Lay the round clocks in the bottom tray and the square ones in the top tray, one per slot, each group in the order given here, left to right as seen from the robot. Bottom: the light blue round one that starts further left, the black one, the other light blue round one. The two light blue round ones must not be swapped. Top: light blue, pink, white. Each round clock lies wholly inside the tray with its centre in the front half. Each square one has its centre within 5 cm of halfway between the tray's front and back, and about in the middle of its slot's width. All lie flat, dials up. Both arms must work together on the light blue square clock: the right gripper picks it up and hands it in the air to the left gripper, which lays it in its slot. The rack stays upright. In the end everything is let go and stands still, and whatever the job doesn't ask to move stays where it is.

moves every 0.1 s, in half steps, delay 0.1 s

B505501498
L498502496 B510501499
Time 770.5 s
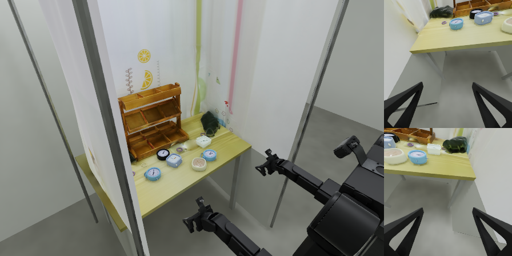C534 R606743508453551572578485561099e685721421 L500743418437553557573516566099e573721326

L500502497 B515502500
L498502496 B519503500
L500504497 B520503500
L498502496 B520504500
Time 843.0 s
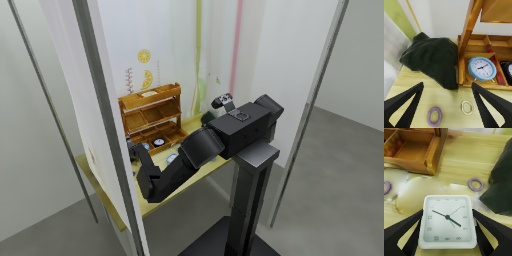C534 R519756582450569551571500570085e612696535 L403735524450561561577500563097e453704422

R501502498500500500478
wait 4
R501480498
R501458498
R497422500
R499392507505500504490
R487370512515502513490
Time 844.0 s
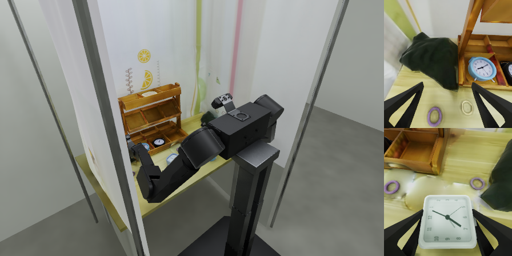C534 R519751579451572549571501570085e613695536 L403735524450561561577500563097e453704422

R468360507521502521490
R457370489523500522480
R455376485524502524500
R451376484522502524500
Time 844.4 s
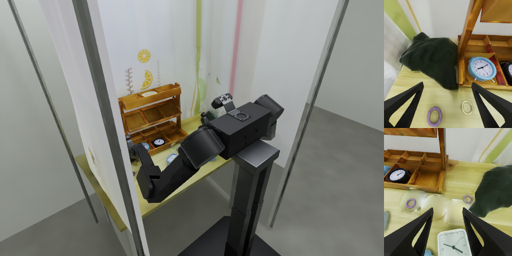C534 R515728580446560560574499567060e614692538 L403735524450561561577500563097e453704422

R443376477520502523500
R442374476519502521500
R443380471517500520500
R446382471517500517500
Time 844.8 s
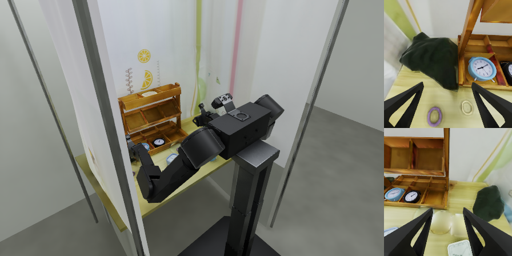C534 R508709579444546569577499564061e608693540 L403735524450561561577500563097e453704422

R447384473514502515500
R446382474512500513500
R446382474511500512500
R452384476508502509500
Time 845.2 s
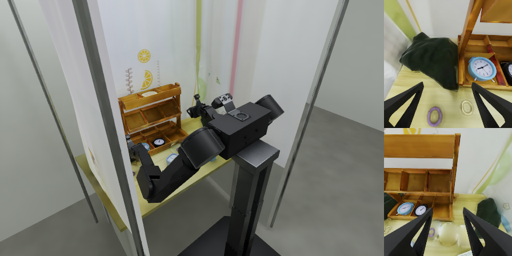C534 R497685575443533575580499560061e594690545 L403735524450561561577500563097e453704422

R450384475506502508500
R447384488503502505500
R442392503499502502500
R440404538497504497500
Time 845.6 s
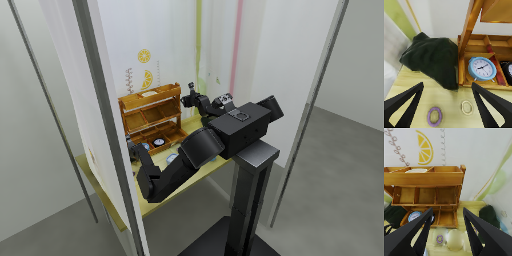C534 R488664572444531577581501559061e578681552 L403735524450561561577500563097e453704422

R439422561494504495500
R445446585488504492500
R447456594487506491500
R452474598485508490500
